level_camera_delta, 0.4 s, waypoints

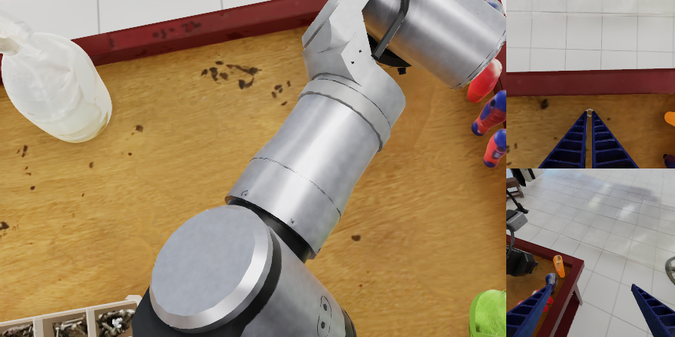R 270 554 348, -39 57 72, 87 -2 49, 103. L 55 720 368, -7 89 44, 99 0 15, 9. Camera 733, -10 96 28, 99 11 0

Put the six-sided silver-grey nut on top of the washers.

L500496497499500501494
